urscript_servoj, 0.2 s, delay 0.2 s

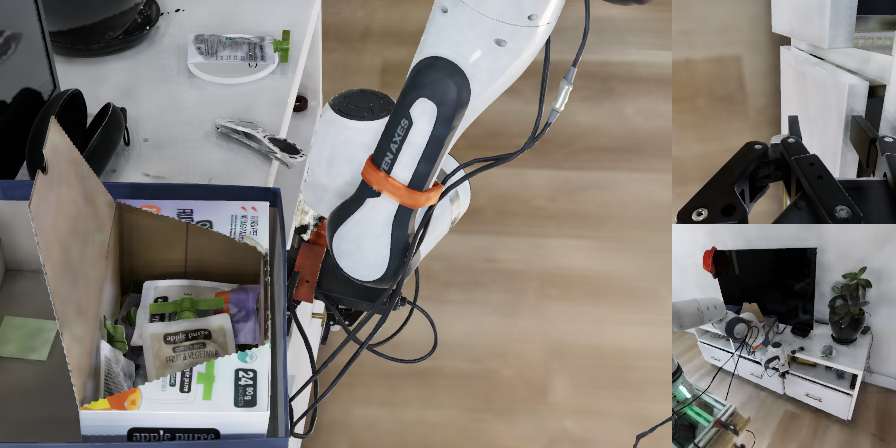R joints -14 97 0 -66 10 175 66, 596 -154 -218, 20 0 -98, 98 1 20, 42. Camera 432 829 747, 10 -77 -63, -99 -13 0
servoj([-0.2477, 1.6996, 0.0076, -1.1542, 0.1811, 3.0629, 1.1486])
rq_move(132)

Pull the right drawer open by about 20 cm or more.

servoj([-0.2512, 1.7534, 0.0071, -1.0800, 0.1740, 3.0463, 1.1506])
rq_move(131)
